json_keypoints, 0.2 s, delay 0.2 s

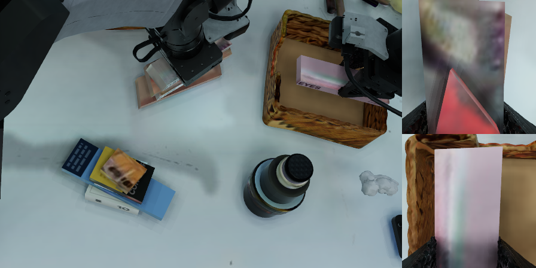R 233 -221 104, 7 32 -94, 97 -25 -1, 47. L 283 16 56, 19 -29 -94, -85 -52 -1, 49. Camera -123 198 733, 37 -25 -89, -10 -97 23
{"right": {"points": [223.7, -259.5, 217.7, 200.3, -212.5, 104.7, 264.9, -229.3, 104.1]}, "left": {"points": [260.4, 51.2, 168.5, 253.2, -1.9, 55.7, 312.1, 34.2, 56.1]}}

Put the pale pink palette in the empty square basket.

{"right": {"points": [227.2, -258.9, 173.6, 206.2, -212.1, 60.7, 266.9, -227.6, 60.3]}, "left": {"points": [258.4, 53.6, 141.2, 252.2, 2.8, 27.9, 307.6, 36.7, 28.3]}}
